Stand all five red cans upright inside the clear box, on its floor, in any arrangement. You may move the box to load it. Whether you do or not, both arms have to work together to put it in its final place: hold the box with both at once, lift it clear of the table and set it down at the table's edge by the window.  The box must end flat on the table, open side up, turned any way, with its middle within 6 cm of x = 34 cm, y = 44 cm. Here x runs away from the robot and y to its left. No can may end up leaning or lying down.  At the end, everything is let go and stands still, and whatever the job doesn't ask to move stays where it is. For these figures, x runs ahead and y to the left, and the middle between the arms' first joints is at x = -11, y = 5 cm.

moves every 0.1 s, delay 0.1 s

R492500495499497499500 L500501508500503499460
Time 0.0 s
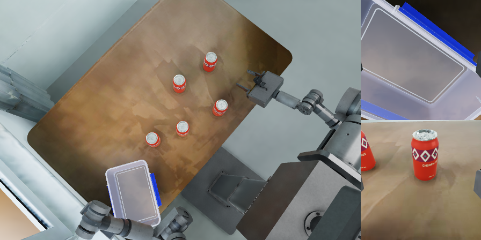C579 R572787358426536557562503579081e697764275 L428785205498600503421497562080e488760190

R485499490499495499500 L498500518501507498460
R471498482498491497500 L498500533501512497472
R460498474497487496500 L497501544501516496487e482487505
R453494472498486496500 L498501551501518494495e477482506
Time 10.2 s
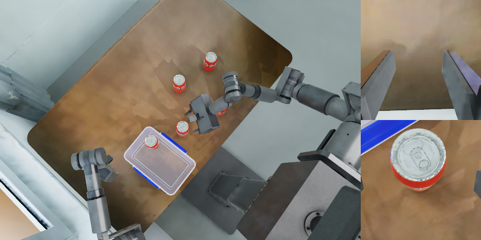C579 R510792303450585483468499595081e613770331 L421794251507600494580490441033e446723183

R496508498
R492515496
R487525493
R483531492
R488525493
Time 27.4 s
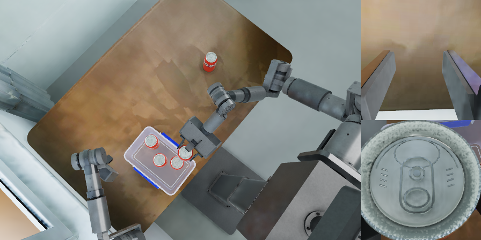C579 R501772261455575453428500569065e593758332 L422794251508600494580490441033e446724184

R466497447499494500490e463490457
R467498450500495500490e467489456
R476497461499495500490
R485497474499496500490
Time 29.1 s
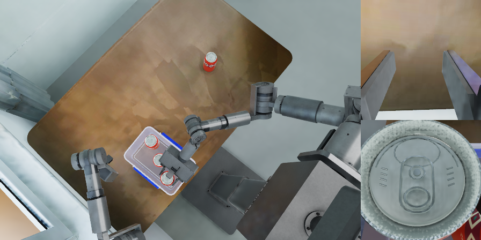C579 R487801240459575448421500561065e587763312 L422794251508600494580490441033e446724184

R501514501
R501509500
R500505500500500500516
R500501500500500500516
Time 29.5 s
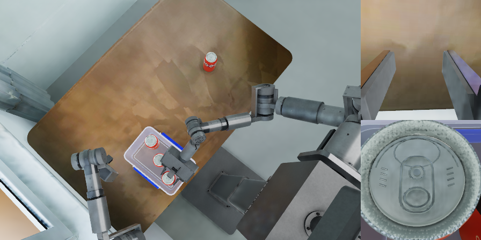C579 R487805240459575448421500561071e589764312 L422794251508600494580490441033e446724184

R500490500500500500509
R500482500
R503472509501502500500
R507465518501503500500
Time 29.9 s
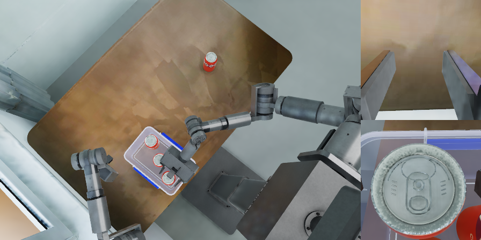C579 R488798240459575448422500562081e589763315 L422794251508600494580490441033e446724184

R513471537501506500500e509497531
R520481553501509499500e521502537
R523492561502510499500
R524497562502510499500
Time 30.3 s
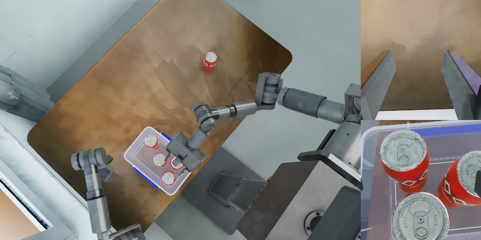C579 R494788259454576454429500571081e595763326 L422794251508600494580490441033e446724184

R525500562502510499500
R525501562502510499500
R526502562501510498500
R525501562501510498500
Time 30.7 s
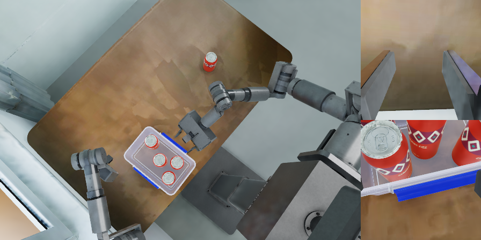C579 R505787284450578462440500580081e609764339 L422794251508600494580490441033e446724184

R526502562502511498500e536502519
R526502561502511498500e536501517
R526501560500510498500
R526501561501510498500
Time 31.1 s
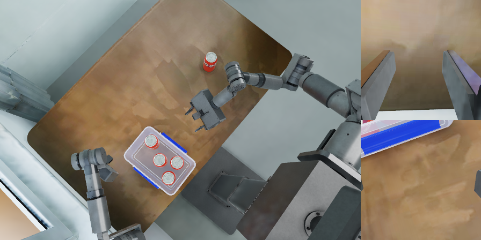C579 R515787309447580471452500588081e623764348 L422794251508600494580490441033e446724184

R526501562501511498500
R527501561501510498500
R527501562501510498500
R527501561501511498500
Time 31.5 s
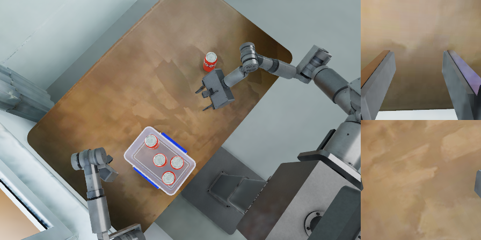C579 R525787335445581480466500594081e637761355 L422794251508600494580490441033e446724184

R527501561501511497500e528493509
R527501560501510497500e525493507
R526500559500510498500
R527500560500510498500
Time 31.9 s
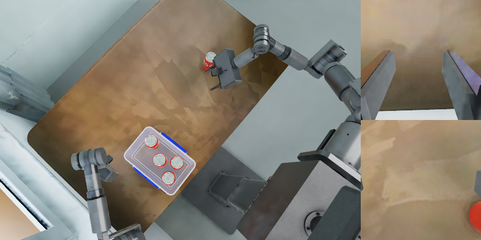C579 R536787360446583489480500598081e648757360 L422794251508600494580490441033e446724184

R527501560501510498500
R526501559501510498500
R519504548500509498500
R513507537500507498500
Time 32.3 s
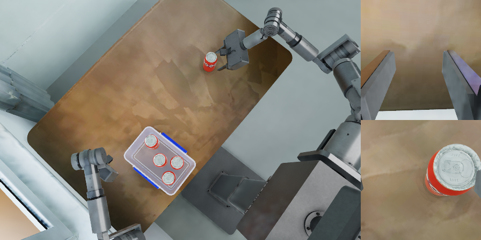C579 R544788381447585496492500600081e655753363 L422794251508600494580490441033e446724184

R503510519500503499500
R494513506
R495508500
R499503498
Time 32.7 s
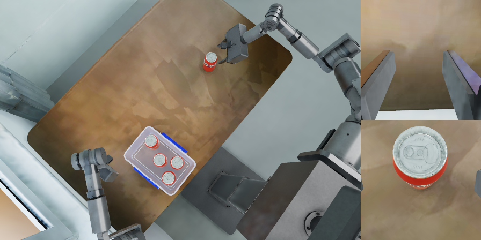C579 R545792389448585498497500600081e655753363 L422794251508600494580490441033e446724184

hold
hold
R495507500
R490514500
R484524499
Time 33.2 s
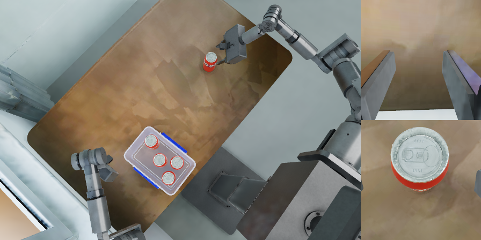C579 R543794389447585499497500600081e654754363 L422794251508600494580490441033e446724184

R480531499
R484524498
R490515497
R493509499
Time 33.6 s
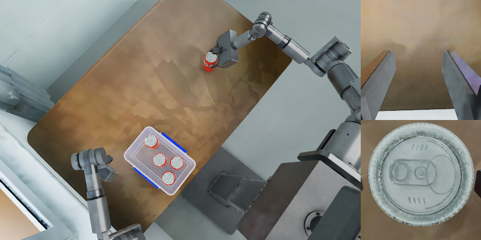C579 R537804389448585499497500600081e649757360 L422794251508600494580490441033e446724184

R496507499
R498503499500500500460
R500501499500500500460
R500500500500500500460
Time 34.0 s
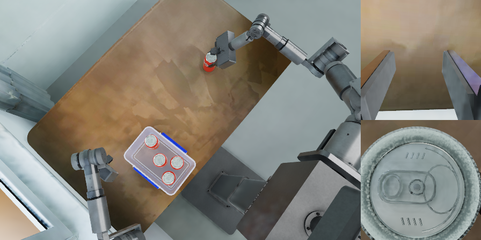C579 R535806389447585499497500600066e647758360 L422794251508600494580490441033e446724184

R500500500500500500460
R500489500500500500460
R500478500
R496458496
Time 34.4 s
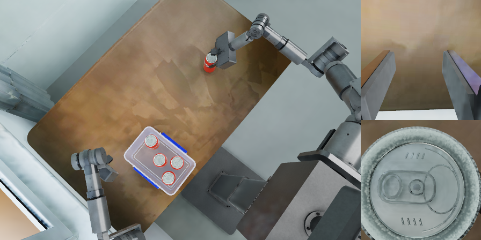C579 R536802388448586498497500600066e646756361 L422794251508600494580490441033e446724184

R492442492
R481443478501497501490
R473448466501496501490
R466460455501496501490
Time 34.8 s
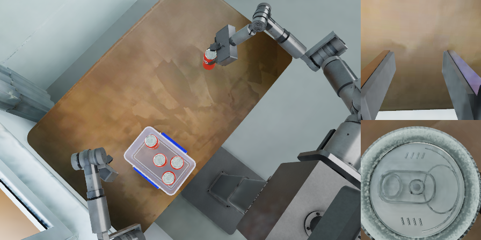C579 R530781379449586497495500600066e637752364 L422794251508600494580490441033e446724184

R461471449501495502490e453501491
R460481444500494501490e452505484
R459487440500495501490
R459492439500494501490
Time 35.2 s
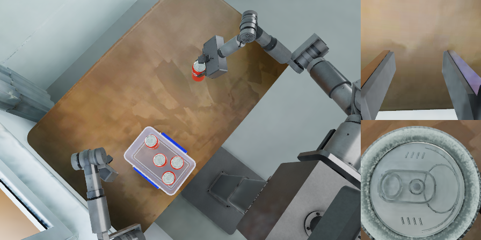C579 R515772356449586495489500599066e619752359 L422794251508600494580490441033e446724184

R459496440500494501490
R460498440500495501490
R460498439500494500490e455503465
R460498440499494500490e455502461
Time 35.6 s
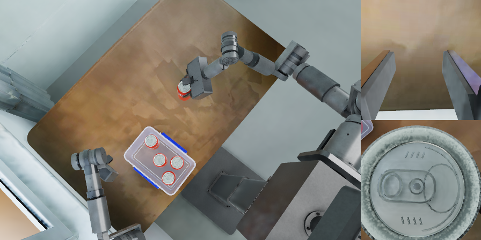C579 R499772333449586492482498598066e601752349 L422794251508600494580490441033e446724184

R460497437498494501490
R461498438500495500490
R461498439500495500490
R461497438500494501490e463492454
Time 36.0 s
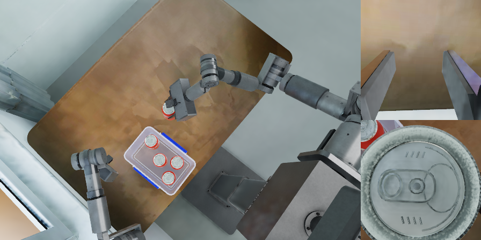C579 R482772307450585487475500597066e585750333 L422794251508600494580490441033e446724184

R462498439500494500490e465491451
R462498435499494500490
R462498437499495500490
R464498441500495500490
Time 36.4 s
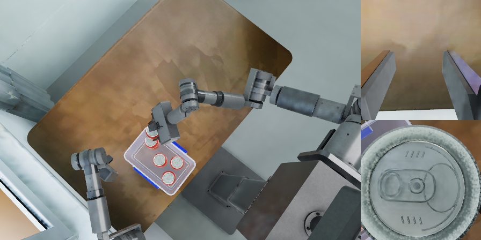C579 R468772286450585484469499595066e573746318 L422794251508600494580490441033e446724184

R465497442500495500490
R474497456500496500490
R484497469500497500490
R492498486
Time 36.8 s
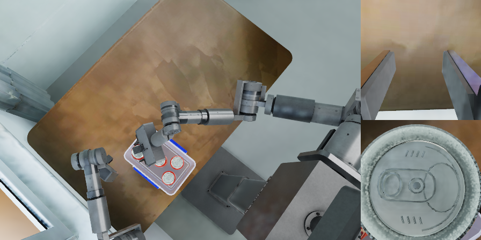C579 R455772265451585481464500593066e563736304 L422794251508600494580490441033e446724184

R498499495
Re501502495
hold
hold
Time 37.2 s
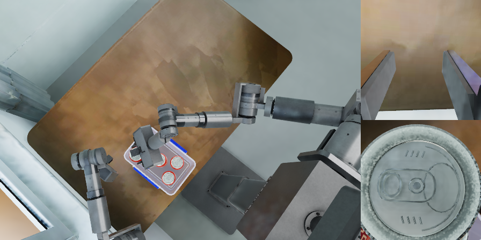C579 R454771264451585482463499593066e562735302 L422794251508600494580490441033e446724184

hold
hold
hold
hold
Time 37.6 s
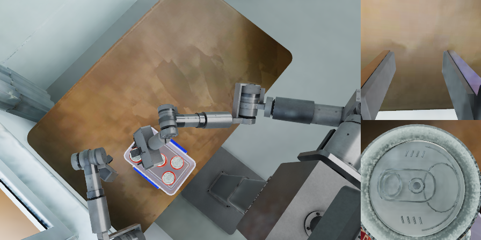C579 R454771264451585481463499593066e562735301 L422794251508600494580490441033e446724184

hold
hold
R500510500
R500520501
R501538501
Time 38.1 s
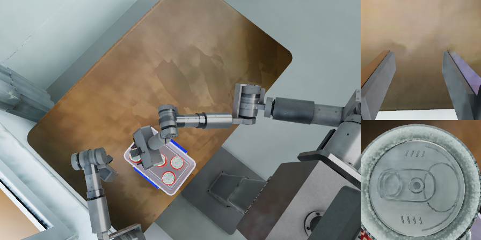C579 R454775264451585481463499593066e564738300 L422794251508600494580490441033e446724184

R501554500
R503558500
R504555500
R503540500
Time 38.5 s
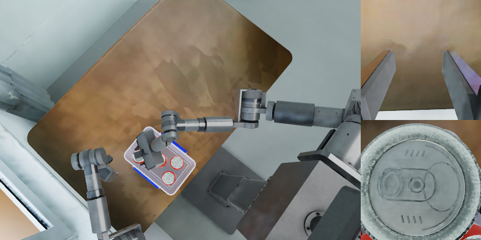C579 R454797264451585481463499593066e568744298 L422794251508600494580490441033e446724184

R503526500
R501514500
R501509500
R500504500500500500515
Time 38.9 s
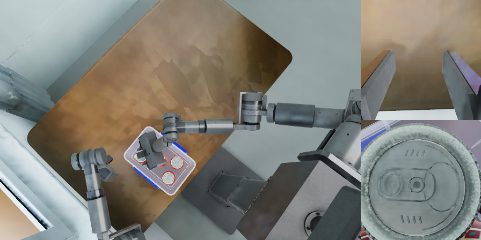C579 R455805264451585481463499593066e569746297 L422794251508600494580490441033e446724184

R500501499500500500515
R500491499500500500509
R500483500
R506472498500497502500 L507498508
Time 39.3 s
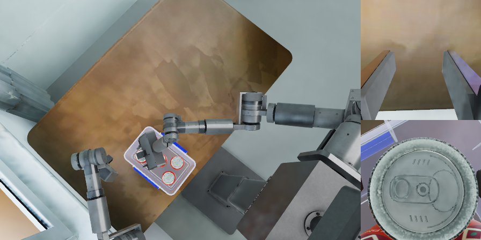C579 R455801264451585481463500593081e570748298 L422794251508600494580490441033e447723185

R514465496500495503500 L513497516
R529472492499492507500 L525494531
R542481487499488510500 L535491543
R550494486498487509460 L537492545e529491542
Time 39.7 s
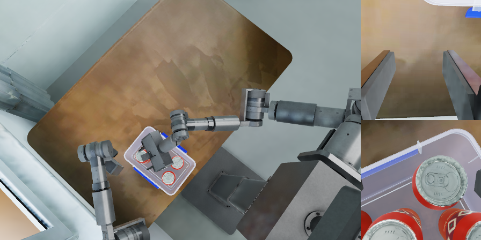C579 R466787259446580473451496587081e578755304 L431792263508599493580490441033e452721193

R551500486497486509460e546535525 L535496543e531489540
R552502487496486509472e548531526 L524504528
R552505489497487509486 L512509512
R552505487496487508494 L503507503
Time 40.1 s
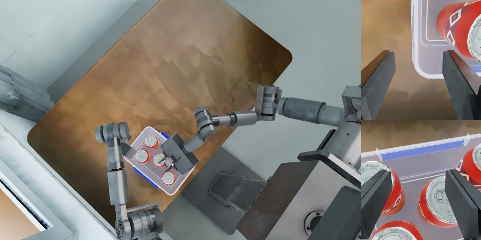C579 R487786252443569456434492574035e597768312 L440793275508600494580490441033e460719205

R553504486494487507500 L501502501
R547507489494489506500
R541510490495491505500
R526514495497495503500
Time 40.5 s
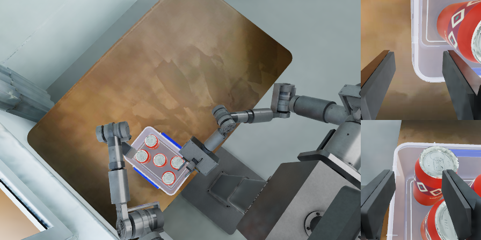C579 R507787245445558440422490562033e614776317 L440794275508599494580490441033e460719205

R512518499499498500500
R505511500
R501503500
hold
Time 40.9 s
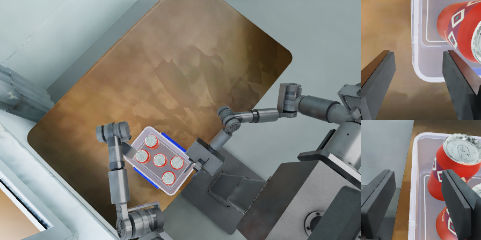C579 R510791245446558439421490560033e620778318 L440794275508599494580490441033e461719205

hold
R500509500 L504506503
R500517500 L508513507
R501527500 L507525505
R501535500 L504535501
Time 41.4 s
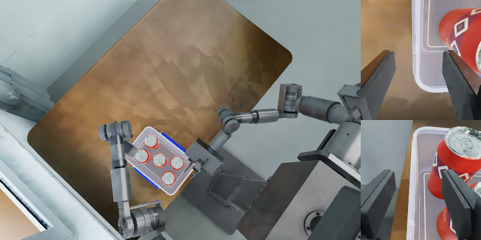C579 R509795245446557439421490560033e622778317 L442798277508600494580490441033e462719207

R502529499 L502529499
R502519499 L502519499
R500511500 L501511499
R500508500 L501507500
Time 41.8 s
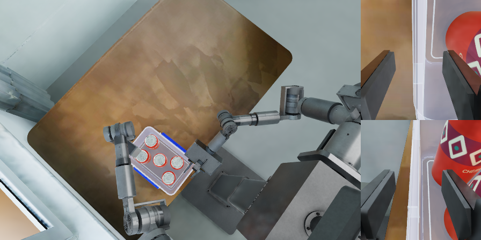C579 R510806245446558439421490560033e625779315 L442808277508599494580490441033e466721209

R500504500500501500467 L501504500500501500468
R501501500500501500467 L501501500500501500468
R501500499500500500488 L500501500500500500488
hold
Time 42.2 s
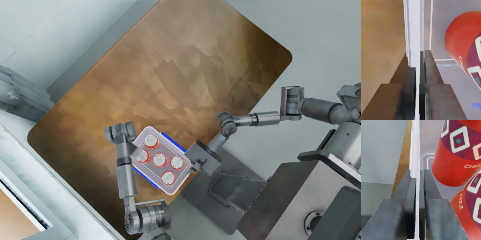C579 R509807245445558439421490561002e626780315 L443809277508599494579490439002e466722209

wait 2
R500496500 L500496500
R500492500 L500491500
R500485500 L500486500
R500480500 L498481500
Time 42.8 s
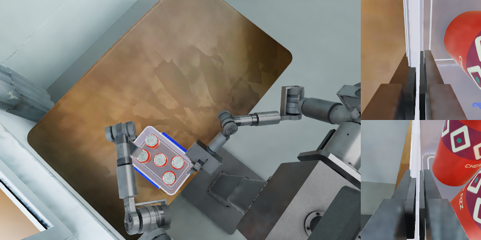C579 R510805245446558439421490561002e625779316 L444807277508599493579489439002e465722208

R499483500 L498483501
R499487500 L498487501
R499493500 L499493501
R499497500 L499498501
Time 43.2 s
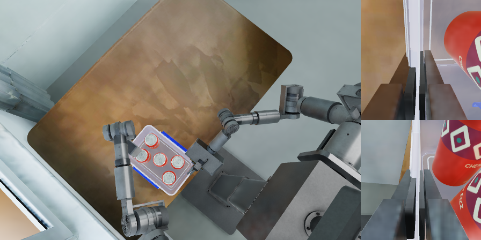C579 R510799245446558439421490561002e624779316 L443802277508599494579489439002e464721208

L499499500
hold
hold
hold
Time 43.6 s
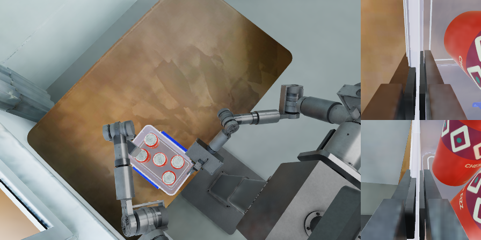C579 R510799245446558439421490561002e623779316 L443801277508599494579490439002e463721206

hold
R496500495 L495500495
R493500490 L491499490
R487499482500499500499 L485500480500499500500
R481499475 L479500472500498500500
R475497467499498500499 L471501463
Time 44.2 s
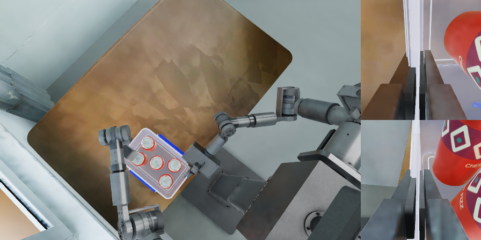C579 R505799239446558439421490560002e617778311 L438801270508600494579490440002e458724199

R472497463499497500499 L467501458499497500500
R470497461 L466501456
R470496460500498500499 L466500456500498500500
R471497460500497500499 L466500455500497500500
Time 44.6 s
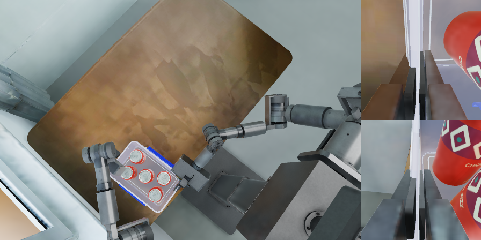C579 R494799226448558438419490558002e606775303 L426800255508599494581490442002e451728187

R470496460 L466501455
R471499462500498500499 L467504457500498500500e490508469
R473502462499497500499 L468506458500497500500e492508471
R479509472e476483484 L478512469
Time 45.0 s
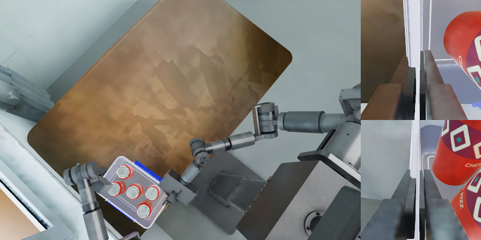C579 R480800208450558436417490555002e592768291 L411801235509599495583490445002e445731172

R486513480e483487489 L484516477
R494517491 L492517488
R498514496 L498516495
R500511499 L500512498
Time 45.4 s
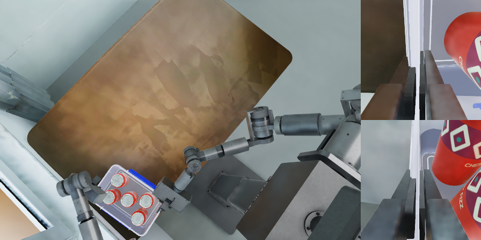C579 R477806203451558435417490554002e587764287 L407808229509599495583490446002e444733167

R501507499 L501508499
R500503500500499500531 L501503500499500500532
R500501500501499500531 L500501500499500500532
R500501500501500500514 L500501500500500500514
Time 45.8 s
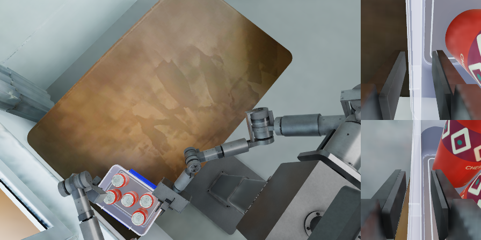C579 R477807202451558435417490554032e587764286 L407809229508599494584490447033e444733167

hold
R502494503 L502495500
R503488504 L502489501
R505476508 L502477502
